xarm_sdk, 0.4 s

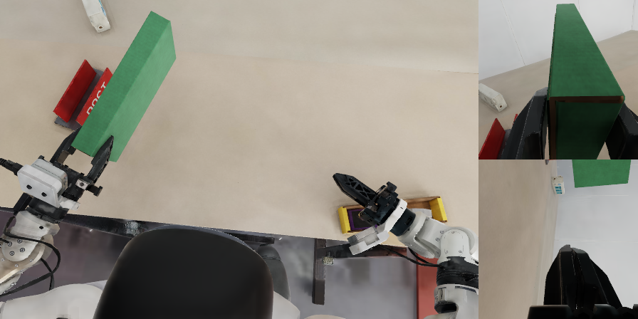R 256 -169 100, 48 87 -9, 5 8 100, 0. L 221 224 206, 97 -26 0, -25 -94 -22, 35. Camera 83 -21 684, 29 6 -96, 19 -98 0
right.set_servo_cartesian([256.0, -169.3, 99.5, 95.4, -0.2, 151.3])
right.set_gripper_position(0)
left.set_servo_cartesian([221.1, 224.5, 205.8, -89.5, -77.0, -105.6])
left.set_gripper_position(367)

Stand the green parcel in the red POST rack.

right.set_servo_cartesian([255.9, -169.3, 99.4, 95.5, -0.4, 151.3])
left.set_servo_cartesian([230.9, 230.8, 236.0, -72.2, -83.7, -120.0])
left.set_gripper_position(216)
